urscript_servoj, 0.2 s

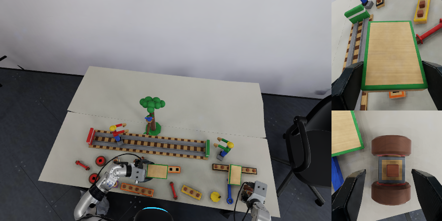R joints 10 -74 -34 7 70 68 5, 213 -409 56, 48 -14 -86, -29 -96 -1, 52. L joints -35 59 -20 -18 -20 9 -54, 268 51 115, 20 -85 -49, -91 3 -42, 64. Camera 49 -21 1073, 49 3 -87, 9 -100 1
servoj([0.1753, -1.2886, -0.5900, 0.1194, 1.2303, 1.1846, 0.0896]) # right
rq_move(94) # right
servoj([-0.6164, 1.0350, -0.3531, -0.3083, -0.3552, 0.1508, -0.9339]) # left
rq_move(57) # left

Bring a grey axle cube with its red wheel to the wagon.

servoj([0.1385, -1.2757, -0.5186, 0.1494, 1.2033, 1.1480, 0.0888]) # right
rq_move(185) # left
